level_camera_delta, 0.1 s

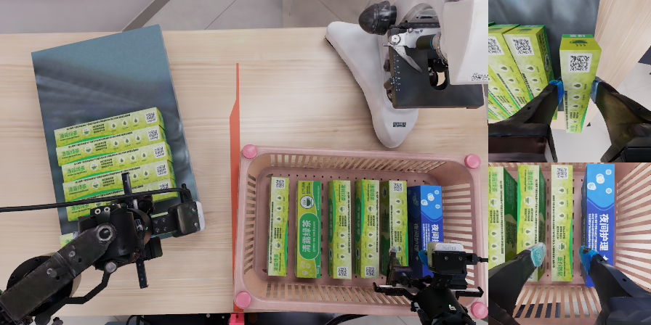R 297 634 -80, 3 83 56, 100 -1 -3, 46. L -163 583 -31, -7 100 -1, 21 1 -98, 27. Camera 714, 0 99 13, 100 0 0

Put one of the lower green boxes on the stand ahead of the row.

R498527498499500501499 L502518499499499501473
